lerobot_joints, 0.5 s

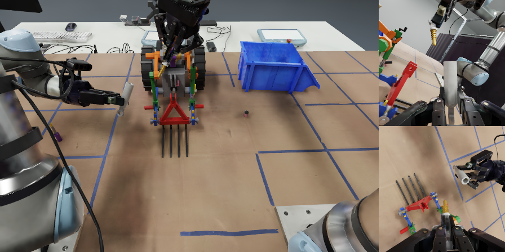R joints 111 -92 106 -118 -70 -134, 412 21 290, 5 39 -92, 36 85 38, 8. L joints -69 -115 -114 -132 41 148, 361 153 187, -33 -94 2, -79 29 54, 21. Camera -127 -1 562, 71 -5 -70, -5 -100 1
{"right_j1.pos": 110.9, "right_j2.pos": -91.6, "right_j3.pos": 106.2, "right_j4.pos": -117.5, "right_j5.pos": -69.8, "right_j6.pos": -134.5, "right_grip.pos": 9, "left_j1.pos": -68.5, "left_j2.pos": -114.7, "left_j3.pos": -114.3, "left_j4.pos": -131.8, "left_j5.pos": 41.3, "left_j6.pos": 148.3, "left_grip.pos": 24}

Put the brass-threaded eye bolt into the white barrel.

{"right_j1.pos": 122.1, "right_j2.pos": -85.5, "right_j3.pos": 98.9, "right_j4.pos": -119.3, "right_j5.pos": -77.0, "right_j6.pos": -131.2, "right_grip.pos": 0, "left_j1.pos": -68.5, "left_j2.pos": -114.7, "left_j3.pos": -114.3, "left_j4.pos": -131.8, "left_j5.pos": 41.3, "left_j6.pos": 148.3, "left_grip.pos": 0}
